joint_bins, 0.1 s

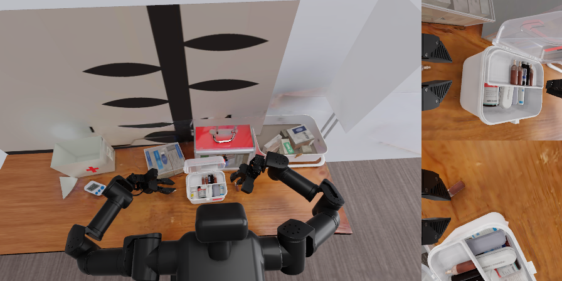R joints -48 -55 61 -104 23 -24 72, 420 -133 107, 10 29 -95, 37 88 31, 27. L joints -10 67 -24 -105 24 15 -57, 406 221 106, 17 -68 -71, -98 -19 -5, 27. Camera -101 27 1339, 54 -2 -84, -5 -100 -1

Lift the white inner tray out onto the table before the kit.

133 126 122 123 108 149 127 67 125 128 128 117 128 135 129 67
